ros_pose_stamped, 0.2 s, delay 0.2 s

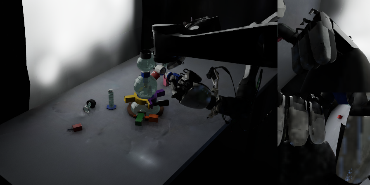R 363 25 144, 97 -9 -25, -20 -86 -47, 15, tips 44 94 67, 45 52 72, 27 74 5, 40 74 -9, 51 73 -27. L 438 -23 152, 3 -25 -97, 99 -12 6, 12, tips 36 -91 66, 35 -52 68, 12 -75 5, 24 -76 -10, 38 -77 -26. Camera -248 942 737, 56 -66 -51, -76 -65 0
right_pose: {position: {x: 0.3632, y: 0.0252, z: 0.1441}, orientation: {x: -0.754, y: 0.231, z: -0.601, w: 0.126}}
right_gripper: {position: 0.0147}
right_thumb: {thumb_x: 0.0438, thumb_y: 0.0935, thumb_z: 0.0666}
right_index: {index_x: 0.0454, index_y: 0.0520, index_z: 0.0717}
right_middle: {middle_x: 0.0269, middle_y: 0.0744, middle_z: 0.0045}
right_ring: {ring_x: 0.0403, ring_y: 0.0743, ring_z: -0.0088}
right_little: {little_x: 0.0513, little_y: 0.0729, little_z: -0.0271}
left_pose: {position: {x: 0.4379, y: -0.0227, z: 0.1518}, orientation: {x: 0.745, y: 0.655, z: -0.074, w: 0.104}}
left_gripper: {position: 0.0117}
left_thumb: {thumb_x: 0.0364, thumb_y: -0.0912, thumb_z: 0.0662}
left_index: {index_x: 0.0346, index_y: -0.0523, index_z: 0.0681}
left_middle: {middle_x: 0.0123, middle_y: -0.0746, middle_z: 0.0049}
left_ring: {ring_x: 0.0242, ring_y: -0.0764, ring_z: -0.0097}
left_little: {little_x: 0.0380, little_y: -0.0775, little_z: -0.0258}

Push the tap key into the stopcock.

right_pose: {position: {x: 0.3745, y: 0.0235, z: 0.1437}, orientation: {x: -0.754, y: 0.231, z: -0.603, w: 0.120}}
right_gripper: {position: 0.0000}
right_thumb: {thumb_x: 0.0440, thumb_y: 0.0936, thumb_z: 0.0665}
right_index: {index_x: 0.0454, index_y: 0.0518, index_z: 0.0717}
right_ring: {ring_x: 0.0403, ring_y: 0.0743, ring_z: -0.0089}
left_pose: {position: {x: 0.4370, y: -0.0229, z: 0.1513}, orientation: {x: 0.744, y: 0.656, z: -0.077, w: 0.104}}
left_gripper: {position: 0.0081}
left_thumb: {thumb_x: 0.0363, thumb_y: -0.0920, thumb_z: 0.0666}
left_index: {index_x: 0.0346, index_y: -0.0515, index_z: 0.0685}
left_little: {little_x: 0.0379, little_y: -0.0774, little_z: -0.0259}
